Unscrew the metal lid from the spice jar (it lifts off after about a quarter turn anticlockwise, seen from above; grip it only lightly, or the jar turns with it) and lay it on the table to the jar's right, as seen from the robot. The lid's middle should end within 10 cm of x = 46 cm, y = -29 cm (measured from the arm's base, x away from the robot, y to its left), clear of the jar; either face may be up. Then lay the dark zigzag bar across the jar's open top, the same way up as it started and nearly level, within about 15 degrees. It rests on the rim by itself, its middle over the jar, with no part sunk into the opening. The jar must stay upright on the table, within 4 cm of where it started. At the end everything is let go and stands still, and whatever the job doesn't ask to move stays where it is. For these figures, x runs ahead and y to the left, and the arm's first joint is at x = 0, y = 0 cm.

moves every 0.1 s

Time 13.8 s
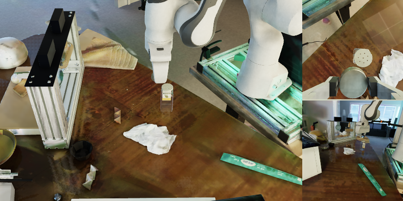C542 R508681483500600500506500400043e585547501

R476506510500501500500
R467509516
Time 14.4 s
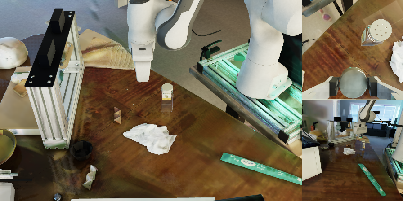C542 R493686491500600501505501400043e572551497

R479513510
R482512506
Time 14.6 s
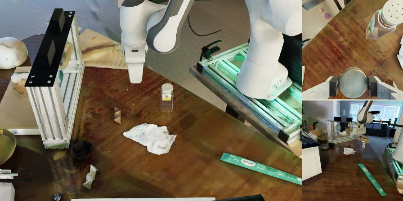C542 R489689493500600501505501400043e566554495

R480514508
R471522514499501500500
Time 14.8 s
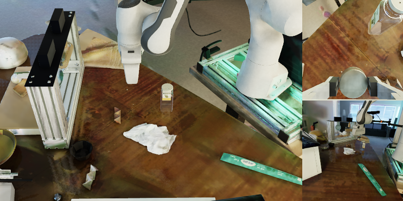C542 R484692496500600501505501400043e562556495

R480516509
R482512505
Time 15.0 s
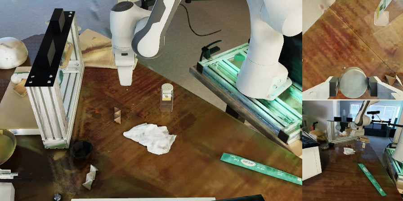C542 R480696497500600500504500400043e556560495

R479514507
R473521513
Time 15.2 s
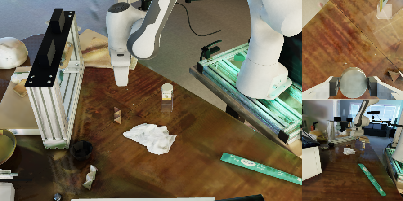C542 R475699500500600500504500400043e553563495

R481517509
R489512502
